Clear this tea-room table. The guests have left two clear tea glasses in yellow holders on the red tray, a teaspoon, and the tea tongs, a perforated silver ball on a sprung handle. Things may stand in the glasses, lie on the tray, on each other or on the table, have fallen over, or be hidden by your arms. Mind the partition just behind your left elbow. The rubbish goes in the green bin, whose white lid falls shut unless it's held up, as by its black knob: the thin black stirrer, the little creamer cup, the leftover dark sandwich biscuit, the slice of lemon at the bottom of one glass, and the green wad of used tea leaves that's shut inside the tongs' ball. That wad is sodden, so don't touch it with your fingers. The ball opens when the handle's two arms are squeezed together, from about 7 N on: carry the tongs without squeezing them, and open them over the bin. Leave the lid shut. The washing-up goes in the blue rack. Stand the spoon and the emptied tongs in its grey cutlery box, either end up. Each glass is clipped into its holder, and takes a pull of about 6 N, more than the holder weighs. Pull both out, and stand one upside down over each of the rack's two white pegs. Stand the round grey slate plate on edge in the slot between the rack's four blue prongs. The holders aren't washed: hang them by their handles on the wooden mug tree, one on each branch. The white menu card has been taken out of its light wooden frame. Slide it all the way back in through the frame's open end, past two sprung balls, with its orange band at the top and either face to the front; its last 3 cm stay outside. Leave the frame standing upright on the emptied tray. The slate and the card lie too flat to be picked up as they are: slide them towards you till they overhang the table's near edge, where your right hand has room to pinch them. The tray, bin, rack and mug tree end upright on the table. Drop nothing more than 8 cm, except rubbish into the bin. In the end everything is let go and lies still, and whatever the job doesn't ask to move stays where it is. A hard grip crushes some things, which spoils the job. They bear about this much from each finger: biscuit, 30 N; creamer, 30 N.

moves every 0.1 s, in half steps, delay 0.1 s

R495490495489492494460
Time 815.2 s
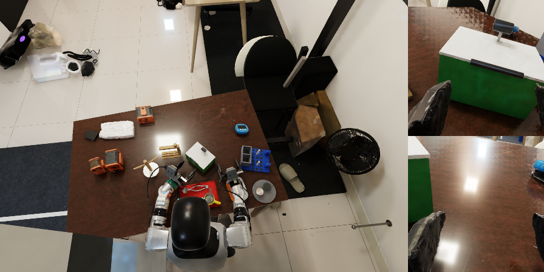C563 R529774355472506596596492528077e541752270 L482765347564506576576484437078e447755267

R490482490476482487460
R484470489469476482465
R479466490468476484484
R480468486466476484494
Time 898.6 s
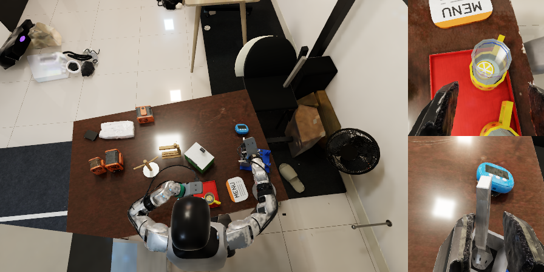C563 R552755372481542589597493524023e564728287 L496757305574567495493500400065e430736286

R504480476 L497502504
R508462455
R506446444
R484458440501488506500
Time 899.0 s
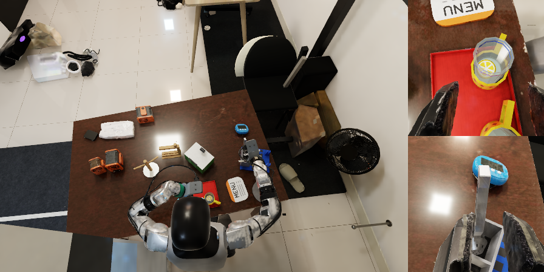C563 R555752367483544588597490523023e567727283 L496758306574567496494500400065e430737286

R472476430501478508500
R465488423498472510500
R471482448503478509500
R470480450504480509500
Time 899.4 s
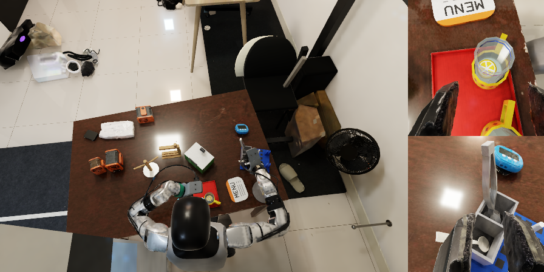C563 R551751353470546584593494536023e573723272 L496757306574567496495500400065e429737286

R470488440503478509500
R469492423499474508500
R475482449503478507500
R470484450503478507500
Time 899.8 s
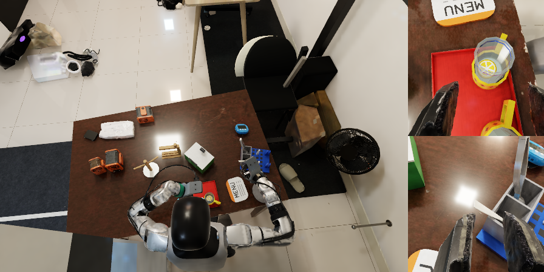C563 R547751342458547578588498548023e575720263 L496757306574567496494500400065e429736286

R468494441503476509500
R465502426501472508500
R476494453503480505500
R471500456506480503540
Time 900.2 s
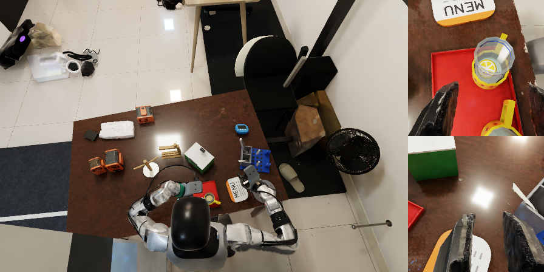C563 R542752331446545571580502560023e575718257 L496757306574567496494500400065e429736286

R465512449503478505540
R459522434501474504540
R453528435503472505522
R449536434503470505510e485528471
